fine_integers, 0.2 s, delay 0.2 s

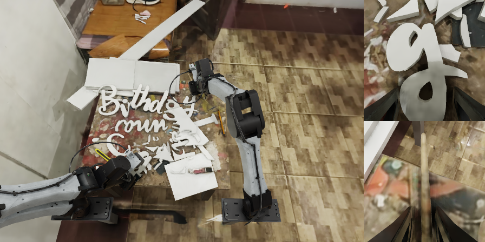R 559 -118 14, 52 21 -83, 37 -93 0, 28. L 142 134 14, 43 -39 -82, -68 -74 -1, 63. Camera -107 -44 883, 48 -1 -88, 1 -100 1
55887,-11793,1404,-28463,-5528,-8779,2791,14193,13419,1403,26101,-10227,8359,6284

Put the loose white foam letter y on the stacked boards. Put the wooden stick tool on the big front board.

56010,-11851,490,-28571,-5588,-8699,2148,14236,13626,1195,26313,-10011,8219,5619
